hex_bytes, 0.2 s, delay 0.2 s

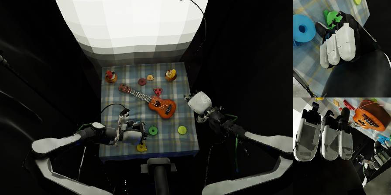R 231 1027 347, -42 91 -1, 49 22 -84, 93, tips 37 135 71, 40 13 87, 26 79 3, 39 82 -12, 57 74 -22. L -54 1068 268, 19 83 52, 92 3 -39, 42, tips 22 -106 82, 23 -41 88, 19 -76 14, 35 -76 4, 52 -75 -7. Camera 1095, -1 93 37, 100 1 0

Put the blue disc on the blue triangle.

8008008008008008000008008008008008008008008008008008008008008008008087FF8087F87F87FF6C27FC7ED803800800800800800800800800800800800800
